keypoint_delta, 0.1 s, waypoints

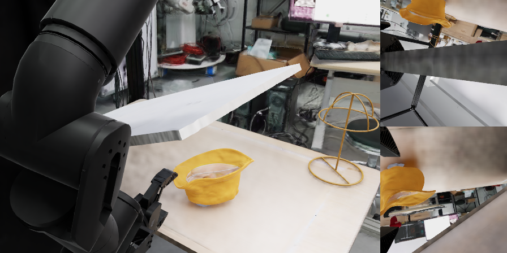R -45 513 700, 39 16 91, 23 -97 7, 103. L -272 432 768, 91 -22 35, -31 -92 25, 19. Camera 589, 0 45 89, 100 0 0

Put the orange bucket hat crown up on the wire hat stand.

R511509536508458505490541497 L500499500507519495494485504
